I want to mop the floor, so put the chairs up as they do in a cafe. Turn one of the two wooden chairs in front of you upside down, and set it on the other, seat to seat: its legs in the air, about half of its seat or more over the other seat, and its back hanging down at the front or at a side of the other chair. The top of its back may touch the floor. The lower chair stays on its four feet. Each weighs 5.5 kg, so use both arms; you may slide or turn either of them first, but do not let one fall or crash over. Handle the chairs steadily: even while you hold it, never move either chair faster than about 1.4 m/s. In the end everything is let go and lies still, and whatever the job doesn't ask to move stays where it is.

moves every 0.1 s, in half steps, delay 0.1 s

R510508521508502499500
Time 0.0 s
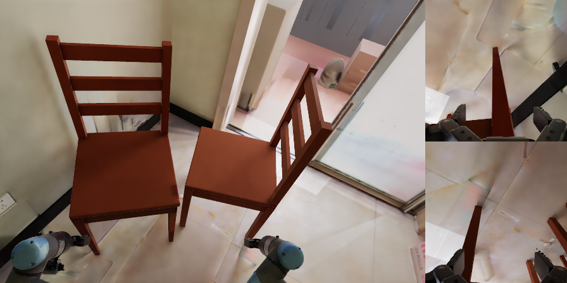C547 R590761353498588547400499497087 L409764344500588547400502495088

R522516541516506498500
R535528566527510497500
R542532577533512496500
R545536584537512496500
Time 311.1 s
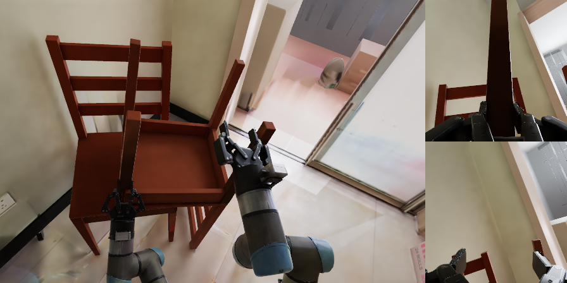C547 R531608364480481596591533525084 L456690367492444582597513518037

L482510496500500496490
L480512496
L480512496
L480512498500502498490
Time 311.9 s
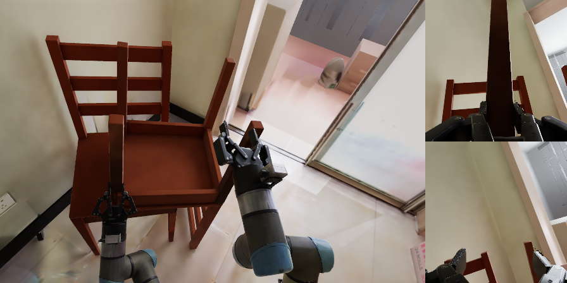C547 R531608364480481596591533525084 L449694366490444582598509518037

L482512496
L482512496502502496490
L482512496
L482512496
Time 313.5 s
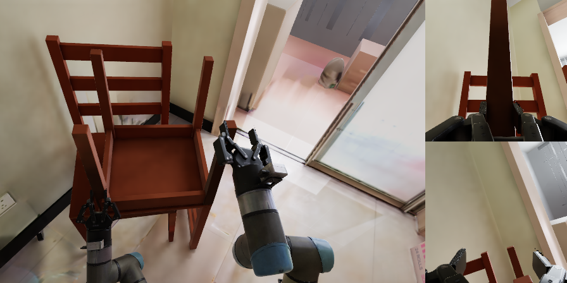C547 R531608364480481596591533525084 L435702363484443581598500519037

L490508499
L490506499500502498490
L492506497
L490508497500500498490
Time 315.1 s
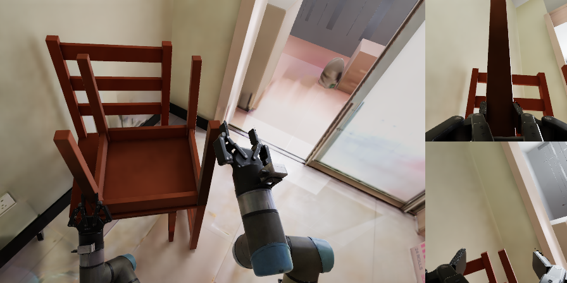C547 R531608364480481596591533525084 L428707361483443581598497519037

L496504500
L498502500
L498502500
L498502500
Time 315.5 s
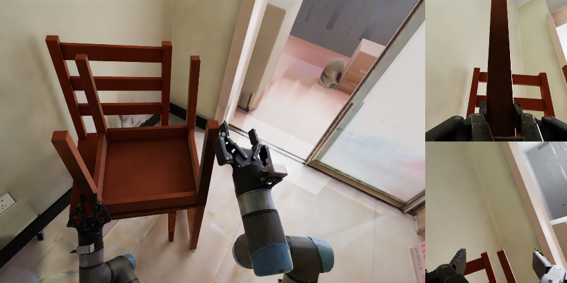C547 R531608364480481596591533525084 L427707361482443580598495519037

L498502500
L496504500
L498502500502502500490
L498502500
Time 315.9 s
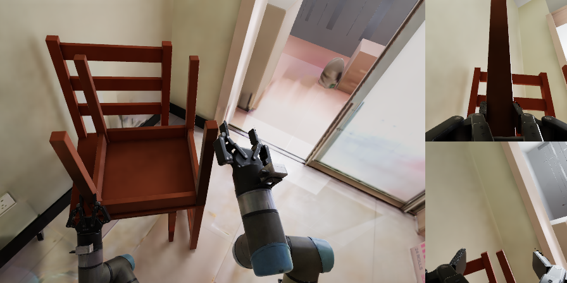C547 R531608364480481596591533525084 L426708361482443580598495519037

L500502500
L498502498
hold
hold
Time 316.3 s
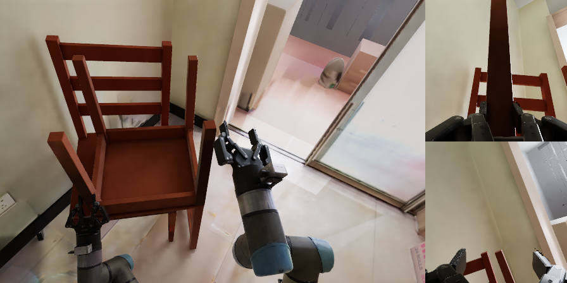C547 R531608364480481596591533525084 L425708361482443580598495518037

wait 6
L500500500
L500502500
L496504500500500498490
L496504500
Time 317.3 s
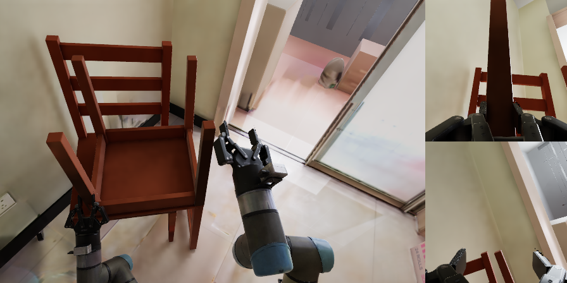C547 R531608364480481596591533525084 L425708361482443580598494518037

L492506497
L494506497
L492506497
L494506499500500498490
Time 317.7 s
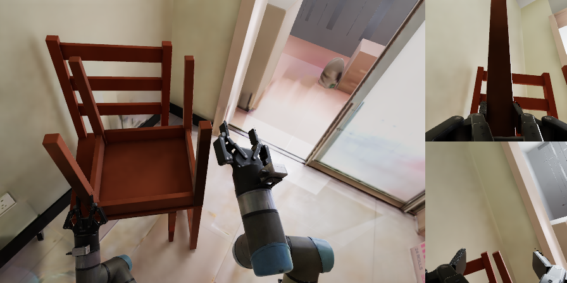C547 R531608364480481596591533525084 L423710360481443580598493519037

L494504499
L494504499
L498502500
L498504500
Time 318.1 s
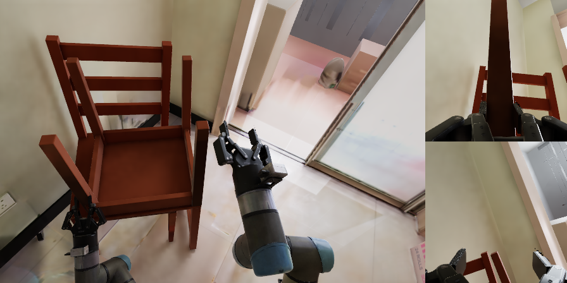C547 R531608364480481596591533525084 L422710360480443580598492519037

L498502498
L496504498
L498502500
L498502500500502500490
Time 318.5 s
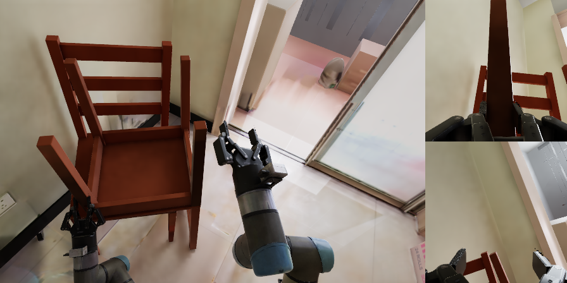C547 R531608364480481596591533525084 L421711360480443580598492519037

L498502500
hold
L498502500
L500502500
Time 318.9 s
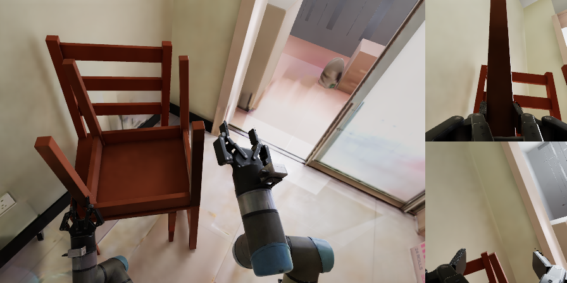C547 R531608364480481596591533525084 L420712360480444580598491518037

L498502500502500500490
hold
L500500500
L500500500
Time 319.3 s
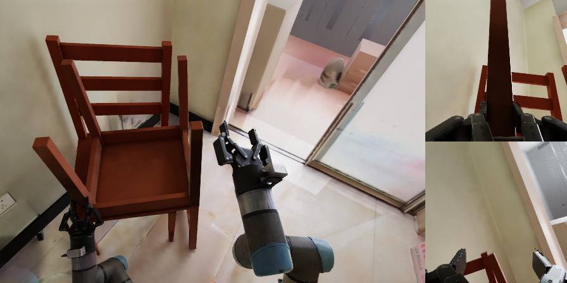C547 R531608364480481596591533525084 L419712360479443580598491519037

hold
L500502500
L502500498
L500500498
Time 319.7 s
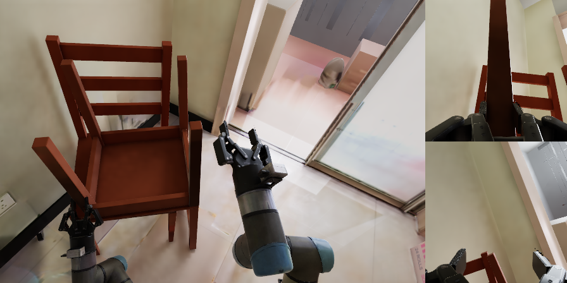C547 R531608364480481596591533525084 L419713360480443580598491519037

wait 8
L502500500500502500514
hold
L500500500500502500507
hold
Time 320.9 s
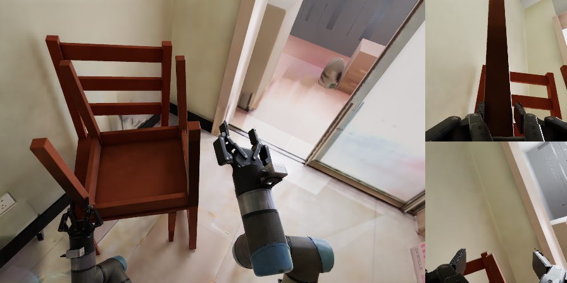C547 R531608364480481596591533525084 L418713360480443580598490518051

hold
L504502502500500502505
L508500503500500502511
L508498503500500502510
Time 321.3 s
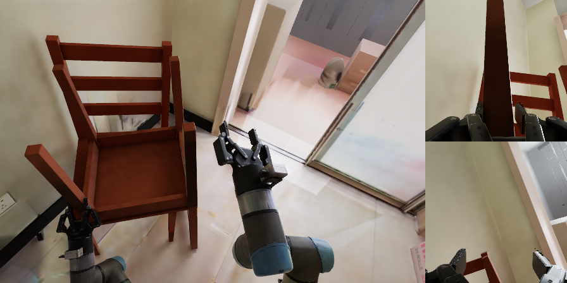C547 R531608364480481596591533525084 L418713359479443580598490519049

L502498500500500500512
L500498498500500500507
L500498496500500500514
L501498492500500500507
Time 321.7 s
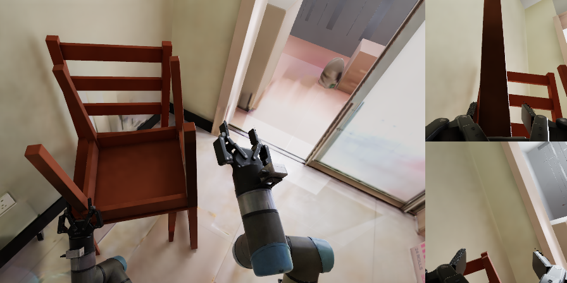C547 R531608364480481596591533525084 L419712359479443580598491519065

L502496484502500500513
L503492474502500500506
L502482460508500501511
L503472452514500502505
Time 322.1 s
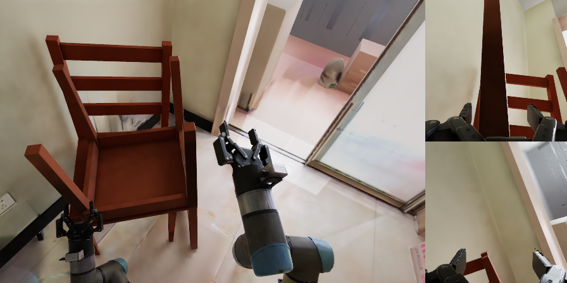C547 R531608364480481596591533525084 L419711355479442579598490518075

L503458438524500505509
L504444428530502505500
L501436422534500506507
L501432424536500504500
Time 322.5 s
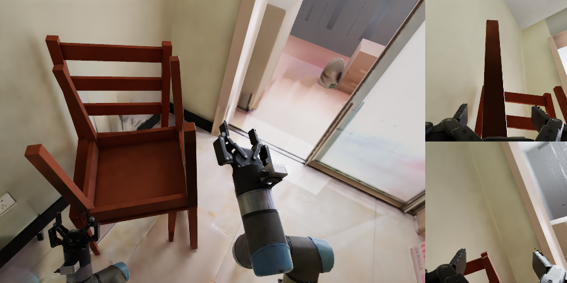C547 R531608364480481596591533525084 L420702343482429568598490516084

L501444440530500503500
L499452452524502503500
L499476476512500501500
L497486488506500501500
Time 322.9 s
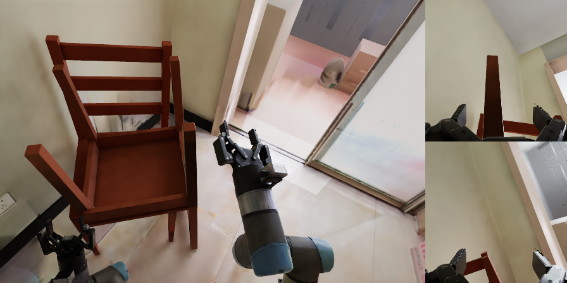C547 R531608364480481596591533525084 L420693334483419556598490514087

L500496500
L500496500
L500500500
L500500500
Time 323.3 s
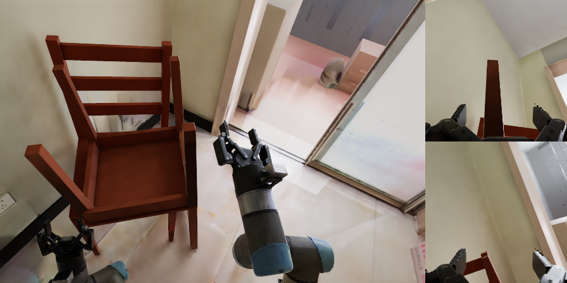C547 R531608364480481596591533525084 L420693334483419556598490515087

hold
hold
hold
hold
